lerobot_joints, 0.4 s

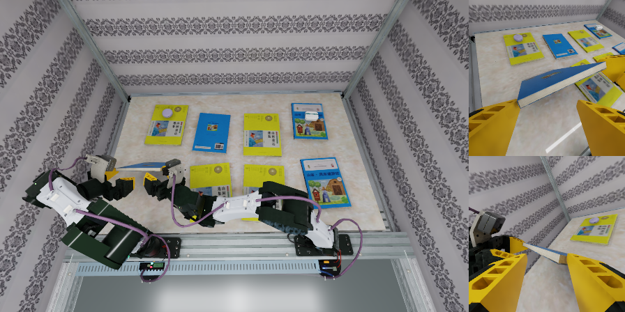R joints 78 125 81 44 34 29, 207 266 195, 70 71 -1, 62 -62 -48, 57. L joints 62 71 54 -78 55 86, 204 382 180, 67 -45 -59, -47 -87 13, 77. Camera -102 2 848, 49 1 -87, -1 -100 -1
{"right_j1.pos": 78.1, "right_j2.pos": 125.3, "right_j3.pos": 80.8, "right_j4.pos": 44.4, "right_j5.pos": 33.6, "right_j6.pos": 28.8, "right_grip.pos": 62, "left_j1.pos": 61.6, "left_j2.pos": 70.6, "left_j3.pos": 53.8, "left_j4.pos": -77.9, "left_j5.pos": 54.6, "left_j6.pos": 86.4, "left_grip.pos": 83}

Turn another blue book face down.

{"right_j1.pos": 84.8, "right_j2.pos": 126.6, "right_j3.pos": 79.3, "right_j4.pos": 30.7, "right_j5.pos": 31.1, "right_j6.pos": 58.0, "right_grip.pos": 62, "left_j1.pos": 66.2, "left_j2.pos": 75.7, "left_j3.pos": 43.7, "left_j4.pos": -86.9, "left_j5.pos": 38.7, "left_j6.pos": 87.6, "left_grip.pos": 76}
